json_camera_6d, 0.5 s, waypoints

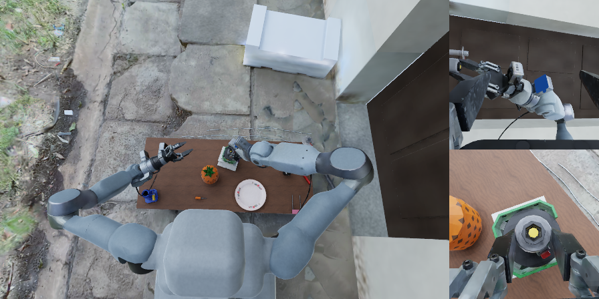R 33 13 1274, -40 -1 92, 59 -77 25, 34. L -170 -16 1161, 89 -45 -6, -25 -38 -89, 84. Camera 1529, 0 -31 -95
{"right": {"position": [0.033, 0.013, 1.274], "rotation": [-0.705, -0.638, -0.311, 0.587, -0.770, 0.249], "gripper": 0.034}, "left": {"position": [-0.170, -0.016, 1.161], "rotation": [-0.382, -0.807, 0.450, -0.248, -0.380, -0.891], "gripper": 0.084}}

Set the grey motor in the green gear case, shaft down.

{"right": {"position": [0.033, 0.016, 1.279], "rotation": [-0.681, -0.669, -0.299, 0.625, -0.743, 0.239], "gripper": 0.020}, "left": {"position": [-0.169, -0.016, 1.160], "rotation": [-0.383, -0.806, 0.452, -0.250, -0.380, -0.890], "gripper": 0.085}}
